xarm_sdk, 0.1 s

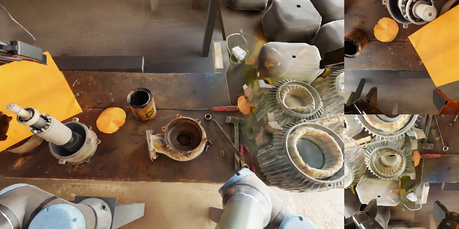R 374 -372 417, 48 0 -88, 1 100 0, 88. L 381 373 417, 48 2 -88, 0 100 3, 87. Camera 81 -8 755, 43 4 -90, 4 -100 -3
right.set_servo_cartesian([374.1, -372.1, 416.7, 179.8, 28.5, 179.5])
right.set_gripper_position(850)
left.set_servo_cartesian([381.4, 372.5, 417.0, 178.3, 28.9, 179.4])
left.set_gripper_position(848)

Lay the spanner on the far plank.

right.set_servo_cartesian([373.1, -368.7, 411.9, 179.8, 28.1, 180.0])
right.set_gripper_position(462)
